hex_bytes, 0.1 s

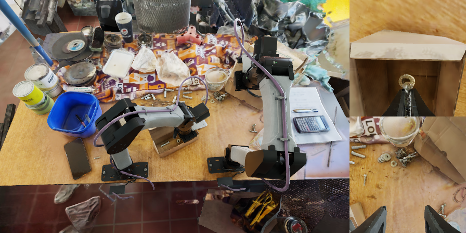R 252 599 448, -3 88 47, 100 -1 7, 37. L 45 828 331, 6 99 12, 48 7 -88, 6. Camera 874, 0 89 45, 100 0 0

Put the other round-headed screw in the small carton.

80080080080080080094880B8018397FF8077F2FBC
